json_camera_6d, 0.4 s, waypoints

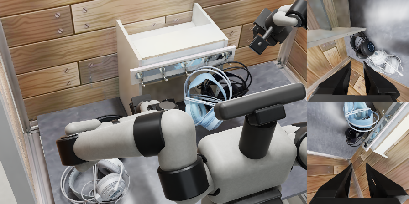R 336 -197 1248, -18 31 94, -78 -62 6, 35. L -57 48 1339, -33 23 91, 26 95 -15, 31. Camera 1235, 0 -71 -71
{"right": {"position": [0.336, -0.197, 1.248], "rotation": [-0.596, 0.723, -0.349, -0.784, -0.618, 0.057], "gripper": 0.035}, "left": {"position": [-0.057, 0.048, 1.339], "rotation": [0.906, -0.188, 0.379, 0.259, 0.955, -0.146], "gripper": 0.031}}

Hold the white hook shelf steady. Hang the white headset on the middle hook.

{"right": {"position": [0.325, -0.213, 1.302], "rotation": [-0.789, 0.439, -0.429, -0.572, -0.780, 0.253], "gripper": 0.035}, "left": {"position": [-0.182, 0.116, 1.356], "rotation": [0.698, -0.398, 0.595, 0.632, 0.733, -0.251], "gripper": 0.032}}
